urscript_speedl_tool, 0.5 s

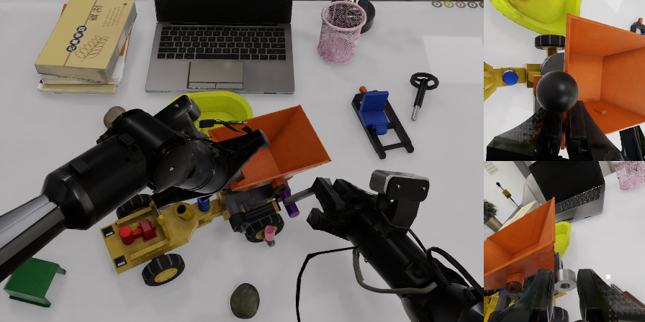R 125 590 355, -42 28 86, 83 50 25, 20. L -17 566 358, 34 85 40, 83 -47 29, 3. Camera 726, 0 83 56, 100 0 0

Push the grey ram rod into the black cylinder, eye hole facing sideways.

speedl(in_tool([0.001, 0.001, 0.002, 0.00, 0.00, 0.00]), a=5) # right
rq_move(255) # right
speedl(in_tool([0.000, 0.000, 0.000, 0.00, 0.00, 0.00]), a=5) # left
rq_move(254) # left
